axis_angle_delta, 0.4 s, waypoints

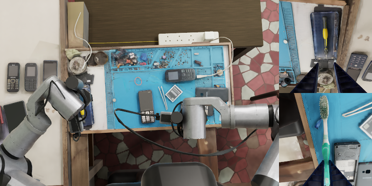R 248 -137 31, -1 -1 -100, 99 -11 0, 11. L 330 261 109, 0 0 -100, -11 99 0, 32. Camera 225 52 1417, 9 -1 -100, -4 -100 0

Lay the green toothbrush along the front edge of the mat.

right position: 0.1 0.1 -1.1; rotation: -0.54 -0.36 0.76 0.1; gripper: 0.0
left position: 0.0 0.0 0.0; rotation: 0.68 0.73 -0.07 0.1; gripper: 3.2
